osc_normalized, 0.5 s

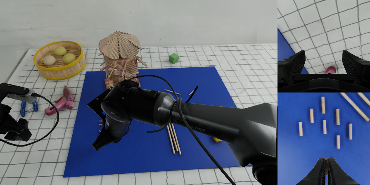R 271 128 64, 16 18 -97, 74 -67 0, 3. L 269 396 107, 11 -5 -99, 31 95 -2, 70. Camera 27 60 535, 66 -2 -75, -3 -100 0

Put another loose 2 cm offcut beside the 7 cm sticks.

[0.005, 0.113, -0.116, 0.011, -0.013, 0.015, 1.00, 0.000, 0.000, 0.000, 0.000, 0.000, 0.000, -0.40]
